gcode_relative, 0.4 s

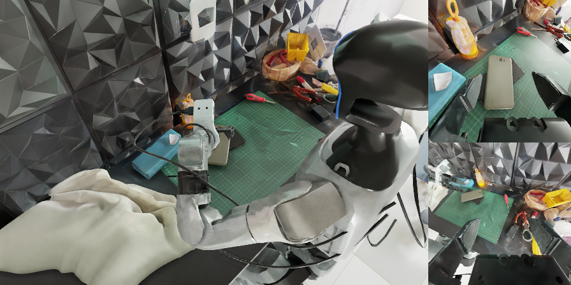R 160 -285 239, 75 31 -59, 36 -93 -4, 82. L 322 21 86, 40 -69 -60, -75 -63 23, 82. Camera -38 367 663, 45 -43 -78, -69 -73 0

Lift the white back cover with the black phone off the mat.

T2 G91 G1 X-0.7 Y-7.9 Z-26.6 A10.4 B-0.6 C-1.6 S82.2
